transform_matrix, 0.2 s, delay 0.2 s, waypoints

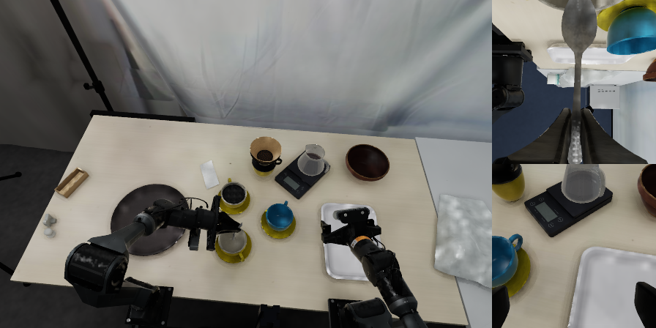R 234 -249 195, 72 17 -67, 23 -97 0, 99. L 199 60 177, 2 -89 -46, 100 2 1, 7. Camera -137 15 1023, 56 3 -83, 8 -100 2
right matrix: 0.654 0.228 0.722 0.234 0.154 -0.974 0.169 -0.249 0.741 0.001 -0.671 0.195; gripper: 0.099
left matrix: -0.002 1.000 0.019 0.199 0.456 0.018 -0.890 0.060 -0.890 0.007 -0.456 0.177; gripper: 0.007

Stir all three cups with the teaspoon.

right matrix: 0.657 0.226 0.719 0.234 0.152 -0.974 0.166 -0.249 0.738 0.000 -0.675 0.195; gripper: 0.100
left matrix: -0.009 1.000 0.023 0.202 0.457 0.025 -0.889 0.062 -0.890 0.003 -0.457 0.176; gripper: 0.000
